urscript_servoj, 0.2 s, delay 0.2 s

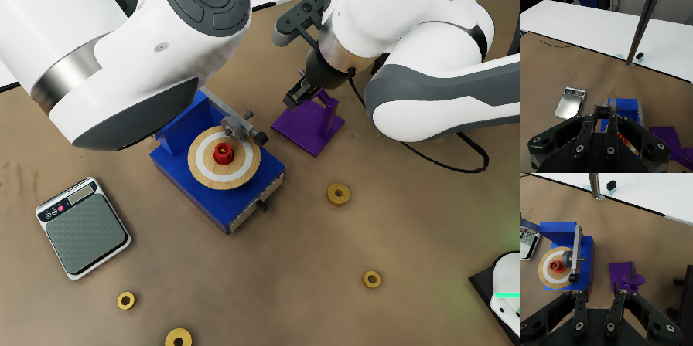R joints 11 -4 20 -139 -3 156 11, 492 -245 230, 32 13 -94, 36 -93 0, 50. L joints -38 28 -22 -82 46 109 -94, 534 18 325, 50 20 -84, 37 -93 0, 23. Camera 136 4 788, 39 -18 -90, -42 -91 0
servoj([0.1837, -0.0642, 0.3444, -2.4341, -0.0441, 2.7220, 0.1863]) # right
rq_move(114) # right
servoj([-0.6548, 0.4920, -0.3901, -1.4379, 0.8110, 1.9068, -1.6356]) # left
rq_move(189) # left

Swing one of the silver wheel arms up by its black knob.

rq_move(112) # right
servoj([-0.6362, 0.5327, -0.3549, -1.3787, 0.8586, 1.9259, -1.5944]) # left
rq_move(255) # left
